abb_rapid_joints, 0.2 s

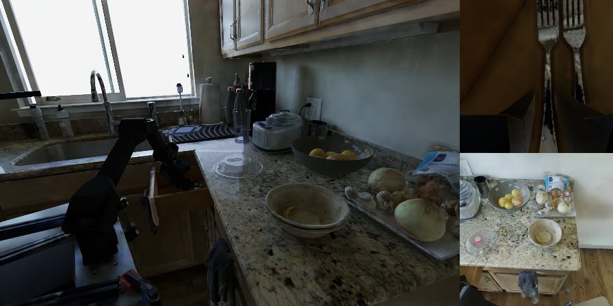R joints 53 157 103 -8 7 38, 360 442 -131, 39 30 -87, 26 -94 -21, 18. Camera 30 -482 397, 52 78 -36, 82 -57 -3
MoveAbsJ [53.0,156.5,102.9,-8.0,7.3,38.4], vmax, fine, tool0;
g_MoveTo 18.3;

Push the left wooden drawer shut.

MoveAbsJ [55.8,147.7,95.2,-9.8,9.2,32.7], vmax, fine, tool0;
g_MoveTo 17.7;
